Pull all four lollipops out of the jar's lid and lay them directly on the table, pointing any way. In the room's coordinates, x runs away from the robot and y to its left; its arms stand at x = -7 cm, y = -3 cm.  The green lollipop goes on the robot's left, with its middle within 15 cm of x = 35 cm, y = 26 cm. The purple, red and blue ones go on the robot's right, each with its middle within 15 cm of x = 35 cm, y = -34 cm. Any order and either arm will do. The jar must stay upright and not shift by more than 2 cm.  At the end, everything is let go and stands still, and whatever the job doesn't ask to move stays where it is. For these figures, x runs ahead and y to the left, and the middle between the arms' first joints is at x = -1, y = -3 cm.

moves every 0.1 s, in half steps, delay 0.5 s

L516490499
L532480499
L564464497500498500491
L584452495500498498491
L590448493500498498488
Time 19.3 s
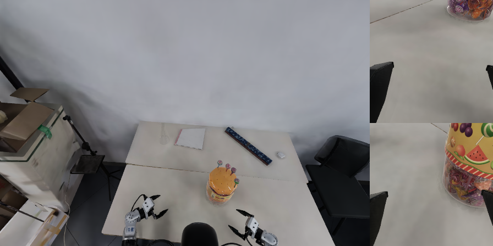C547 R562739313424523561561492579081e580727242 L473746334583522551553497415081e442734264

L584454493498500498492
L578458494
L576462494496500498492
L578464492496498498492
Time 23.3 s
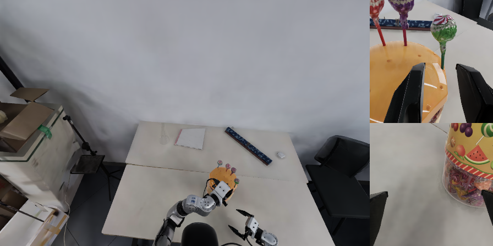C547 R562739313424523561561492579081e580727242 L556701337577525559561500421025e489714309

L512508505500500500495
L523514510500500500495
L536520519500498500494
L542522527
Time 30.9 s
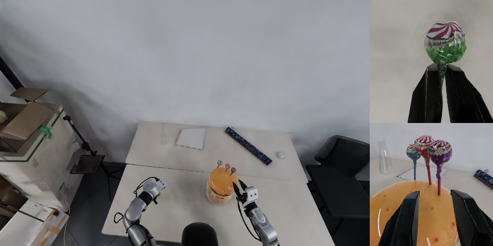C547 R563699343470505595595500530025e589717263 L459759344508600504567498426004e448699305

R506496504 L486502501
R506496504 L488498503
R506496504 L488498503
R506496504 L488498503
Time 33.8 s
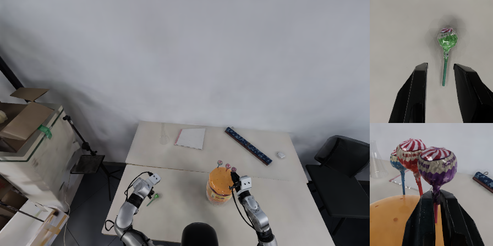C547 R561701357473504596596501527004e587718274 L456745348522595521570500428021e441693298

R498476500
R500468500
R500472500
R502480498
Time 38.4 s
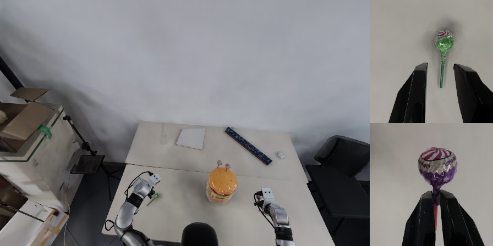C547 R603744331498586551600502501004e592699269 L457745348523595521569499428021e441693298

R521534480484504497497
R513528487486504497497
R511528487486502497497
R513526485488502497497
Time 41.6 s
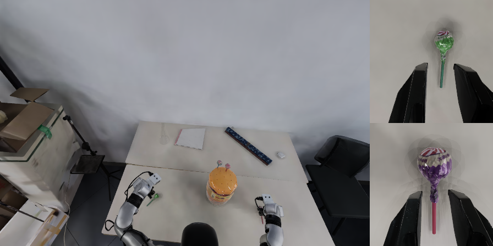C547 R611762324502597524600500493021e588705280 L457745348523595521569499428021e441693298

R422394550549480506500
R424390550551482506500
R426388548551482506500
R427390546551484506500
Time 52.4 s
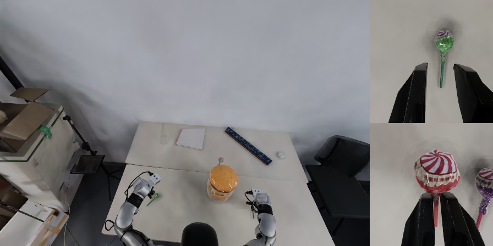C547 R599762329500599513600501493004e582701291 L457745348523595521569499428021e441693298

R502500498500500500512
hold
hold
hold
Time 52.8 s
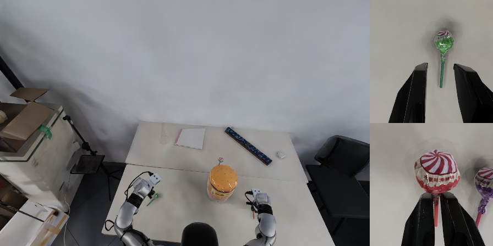C547 R599762329500599513600501493008e582701291 L457745348523595521569499428021e441693298

R496480502508498501500
R496460504514496499500
R481424514526492500500
R464402525534488501500
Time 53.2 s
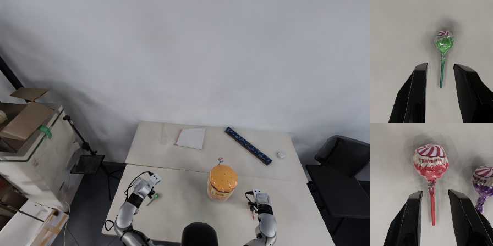C547 R600761329501599513600500493021e583701290 L457745348523595521569499428021e441693298

R449388534542484503506
R441386539544482505506
R435386543546482504506
R435386543546482504500
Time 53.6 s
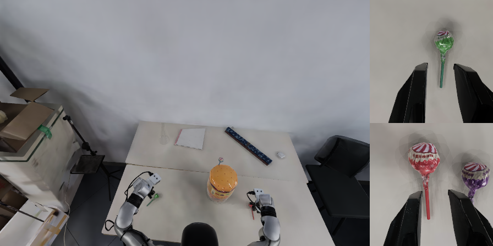C547 R601755329503598520600499493021e586698285 L457745348523595521569499428021e441693298

R433392543545484507505
R435394545547484506500
R432400548547484508505
R432402548547484508500
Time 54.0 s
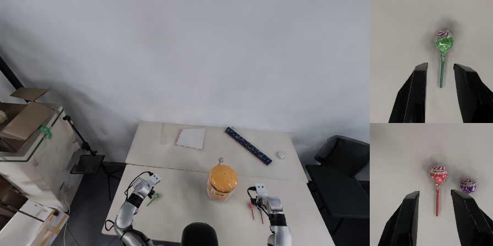C547 R594736335501590544600499501027e589692277 L457745348523595521569499428021e441693298

R426410550547486508505
R424414552547486508500
R424428550545486510505
R429440546541488509500
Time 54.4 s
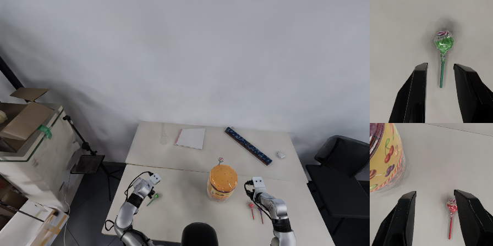C547 R584719342494575566600499510033e590690275 L457745348523595521569499428021e441693298

R441450539535490509500
R447460534529492508500
R456468532525496506500e489534533
R460474529523496506500e487536535
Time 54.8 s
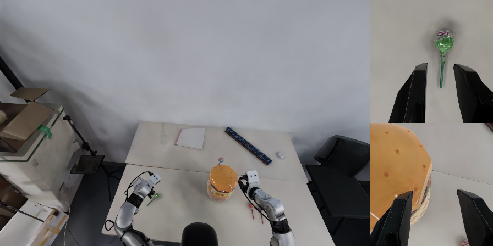C547 R571706351485556582598499518038e589690276 L457745348523595521569499428021e441693298

R472474522520498504500
R481474518518500503500
R481480516516498503500
R485486513512498503500
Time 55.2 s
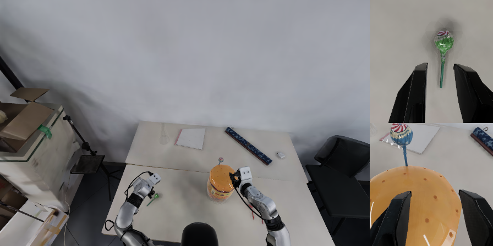C547 R561700357478541589597501524040e588694280 L457745348523595521569499428021e441693298

R487488511510498501500
R485490509508498501500e489518517
R483492509508498501500e489520517
R487488509508498503500
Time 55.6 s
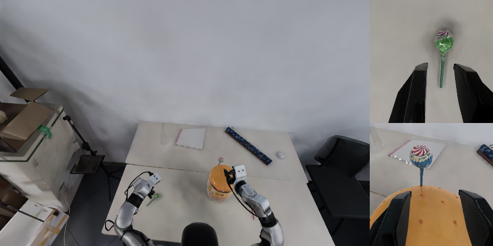C547 R556698361475532591597501526040e586699285 L457745348523595521569499428021e441693298

R496488506508502501500
R496490502506500502500
R500490500
R500490500
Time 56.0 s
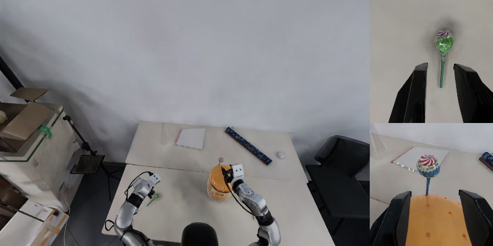C547 R552698363473528592596501528040e585701286 L457745348523595521569499428021e441693298

R500490500
R500490500
R500492500
R498494500
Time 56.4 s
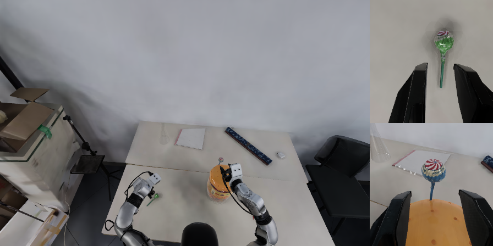C547 R552698364474527593596500527040e584702288 L457745348523595521569499428021e441693298

hold
hold
hold
hold
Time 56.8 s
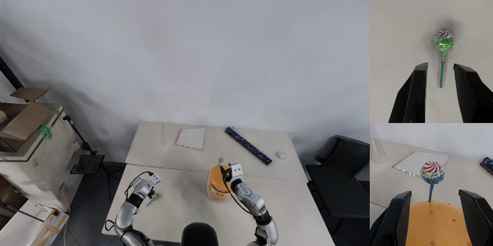C547 R552697364474525593596500527040e584702288 L457745348523595521569499428021e441693298

R495502512
R492506525
R491512537
R495518537
R497516532
R498512526
R496510520
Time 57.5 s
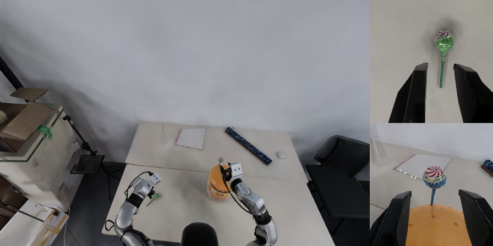C547 R551696365473524593596501528040e583702289 L457745348523595521569499428021e441693298

R497510518
R497508516
R497506516
R497504512
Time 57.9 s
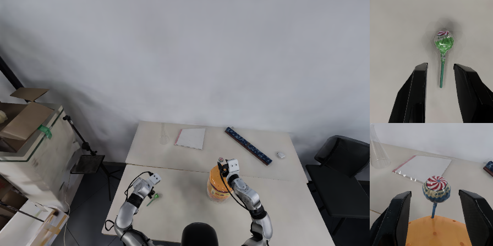C547 R549698371473525593596501528040e580703293 L457745348523595521569499428021e441693298

R497504508
R496504506
R496502504500500498495
R498500504500500498495
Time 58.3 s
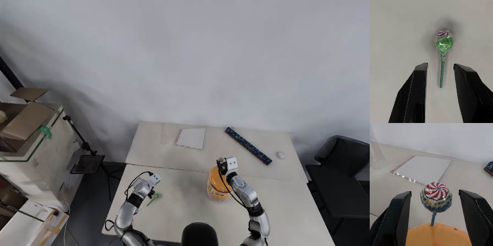C547 R549699374473525593596501527040e579703294 L457745348523595521569499428021e441693298

R498500502500500500490
R498502500500500500490
R496502500500498498490
R498502500500498500490
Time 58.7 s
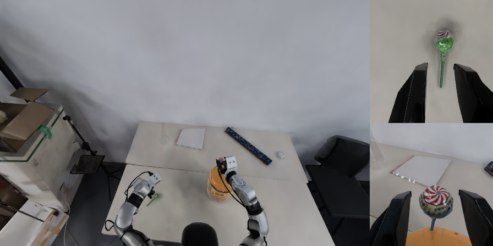C547 R549700375474525593596501527038e578703295 L457745348523595521569499428021e441693298

R498502500500500498490
R498502500500500500495
R500502500500500500495
R498502498500498500495
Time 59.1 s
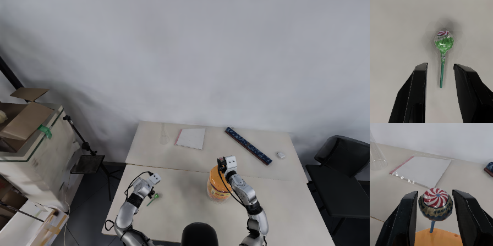C547 R549699375474525593596501527027e578702296 L457745348523595521569499428021e441693298

R498502500500500500505
R500502500
hold
R498500502496500498500
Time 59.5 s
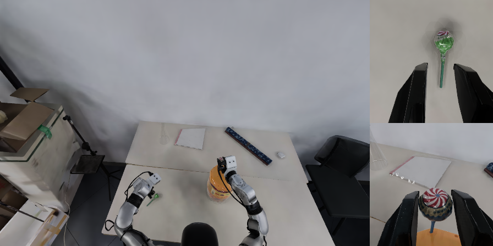C547 R548699375474525593596500527026e578702296 L457745348523595521569499428021e441693298

R498498504492500499500
R500494504490500499500
R502492504492500499500
R500486502
R500480502
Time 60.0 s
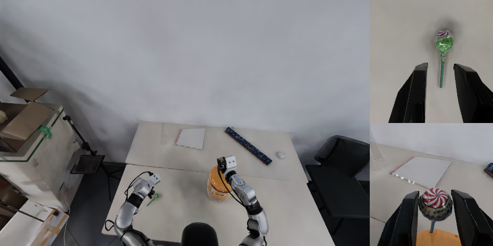C547 R548699376474525593596500527026e577702296 L457745348523595521569499428021e441693298

R502472500
R500464500
R500452500
R502440502506500504500
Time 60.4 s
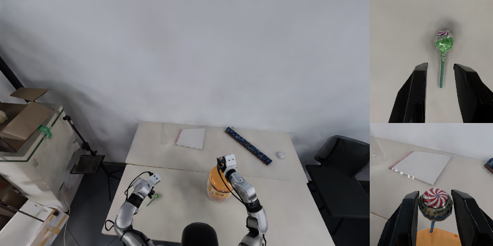C547 R548699376474531592596500527026e576699297 L457745348523595521569499428021e441693298

R504450498
R506462496
R504478496
R504490498
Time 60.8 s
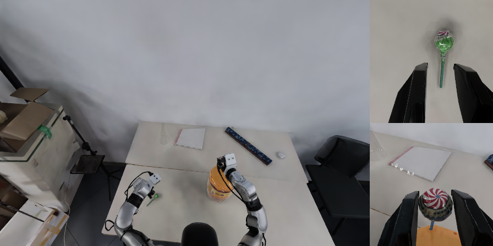C547 R548696376475531591596499527026e575697298 L457745348523595521569499428021e441693298

hold
hold
R502496500
R502496500
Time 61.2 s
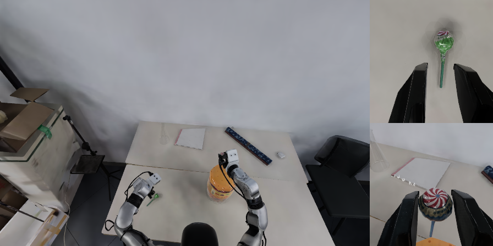C547 R548688376474530592596500527026e574692299 L457745348523595521569499428021e441693298

hold
hold
hold
hold
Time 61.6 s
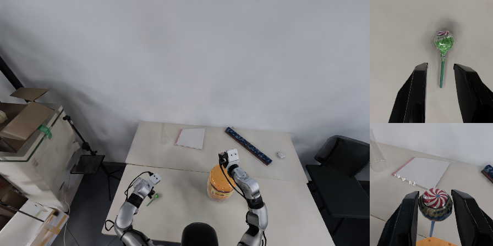C547 R549688376474530592596500527026e574692299 L457745348523595521569499428021e441693298

hold
R517498491496502498500
R533498481492504497500
R554502470484506495500
R561506463480506496500
R559508463480508496500
R557520463476508496500
R559524459474508496500
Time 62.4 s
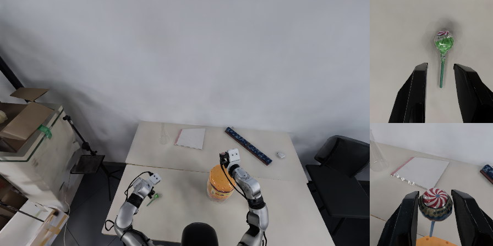C547 R552687374476532592597500526026e575690297 L457745348523595521569499428021e441693298

R569526456471508494500
R569536456469510494500
R569546456465512495500
R561546459467512495500
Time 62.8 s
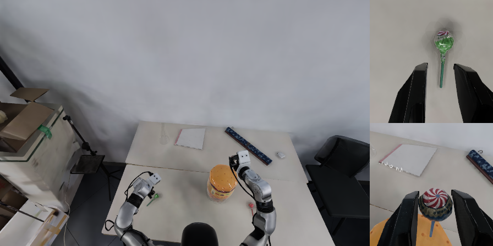C547 R562687368481542588598500521026e579685293 L457745348523595521569499428021e441693298

R559550459467512495500
R557560457467514493500
R549556462469512494500
R541558461469512494500e507494485
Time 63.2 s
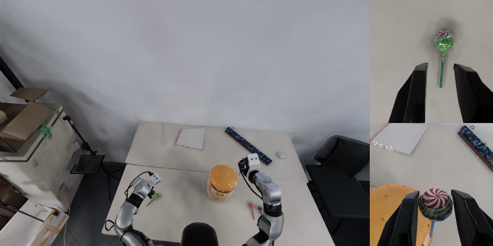C547 R573690360485556581599501517026e580681289 L457745348523595521569499428021e441693298

R541566459467512495500e507496487
R533566461470510498500
R525572466470510498500
R519578462468510499500
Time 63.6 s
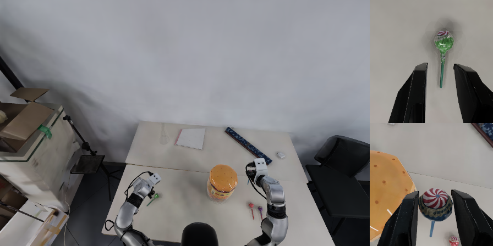C547 R583697352492570571599502510026e581679286 L457745348523595521569499428021e441693298

R517574465470510498500
R513572465474510498500
R509574467474510500500
R503576468474508502500
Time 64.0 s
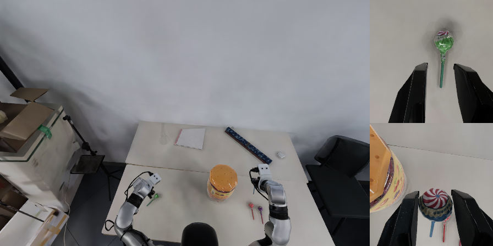C547 R589707346497580560600501503026e583679284 L457745348523595521569499428021e441693298

R500576470474508502500
R498582470474508502500
R492580475476508504500e502520506
R490578477478510504500e501520508
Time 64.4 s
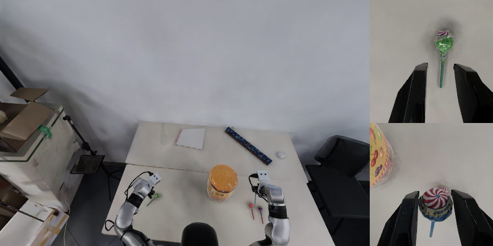C547 R592720339501590544600500497026e584683284 L457745348523595521569499428021e441693298

R490584475476510502500
R488586473476510504500
R493554485486506501500
R497546488488508501500
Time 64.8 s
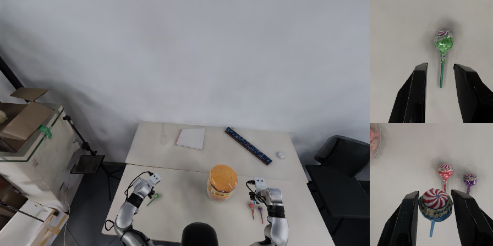C547 R591733334502595530600500492026e585687285 L457745348523595521569499428021e441693298

R497546488488506501500
R497552486486508501500
R501544488488506501500
R501536490490506501500
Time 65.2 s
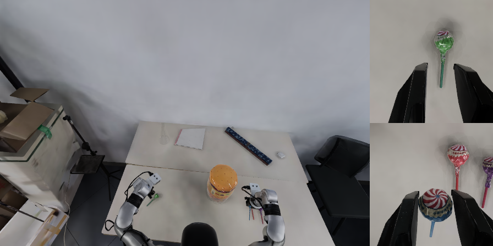C547 R589747330502598517599501488026e584691287 L457745348523595521569499428021e441693298

R505524490494504498500
R507522491494504498500
R506522494494504498500
R508522493494504498500
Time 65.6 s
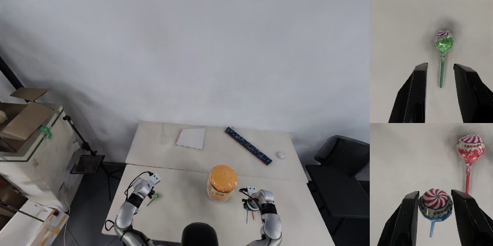C547 R588754329501599511599501485026e584694289 L457745348523595521569499428021e441693298

R509522491494504498500
R509524491492504499500e495522508
R507524491492504499500e493522509
R508514493
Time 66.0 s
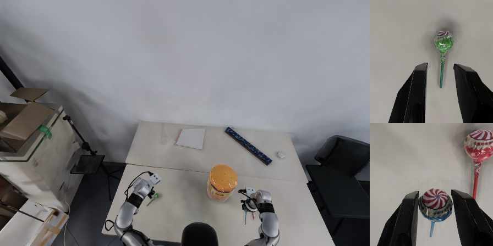C547 R587757328500600509599502484026e583696290 L457745348523595521569499428021e441693298

R510504495
R506504494
R504504496
R506506494
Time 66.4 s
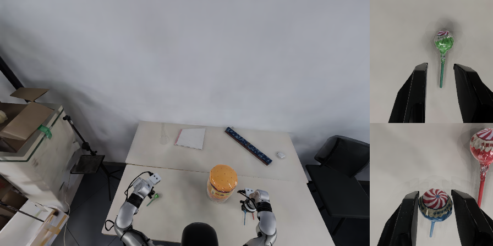C547 R587761328499600505599502483026e581698292 L457745348523595521569499428021e441693298

R506506494
R504506494
R504504496
hold
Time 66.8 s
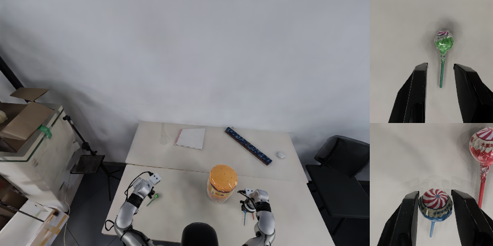C547 R587760328499600505598502482026e581699292 L457745348524595521569499428021e441693298

hold
hold
R500502500500500500514
R500506500500500500513
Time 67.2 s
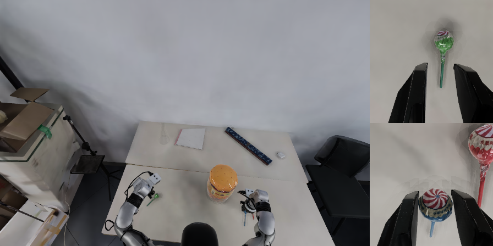C547 R588761327500600504598501482026e581700292 L457745348524595521569499428021e441693298

R500496500500500500508
R500486500
R504458500510500497500
R510434501520500494500
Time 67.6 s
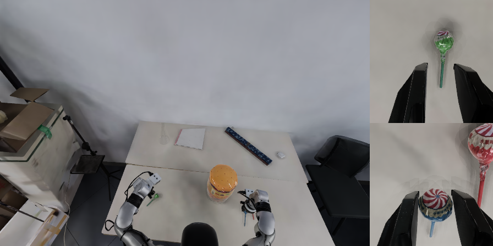C547 R588761327500600504598501482030e581700292 L457745348524595521569499428021e441693298

R508412505534498497500
R507404511542494499500
R513406515548494496500
R514412519550496494500
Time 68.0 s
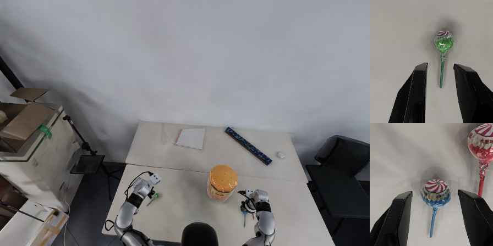C547 R590759327503600505598498481038e583699290 L457745348524595521569499428021e441693298

R503440518536496495500
R495460518522498498500
R491476515512500501500
R492490505
